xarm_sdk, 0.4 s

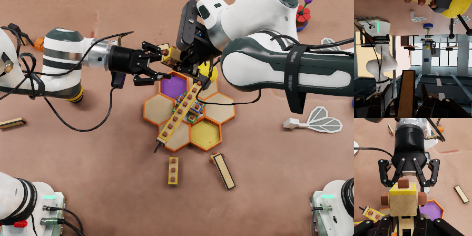R 341 23 344, 10 57 -82, 99 -15 2, 32. L 348 51 307, -16 -98 -9, 99 -16 1, 51. Camera -89 19 1042, 36 1 -93, 0 -100 -2
right.set_servo_cartesian([341.3, 23.5, 344.2, 178.9, -35.2, 81.8])
right.set_gripper_position(306)
left.set_servo_cartesian([347.9, 50.6, 307.1, 176.6, 84.7, 77.3])
left.set_gripper_position(495)

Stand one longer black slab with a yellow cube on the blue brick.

right.set_gripper_position(0)
left.set_servo_cartesian([341.6, 17.5, 301.2, 173.0, 84.1, 74.7])
left.set_gripper_position(496)
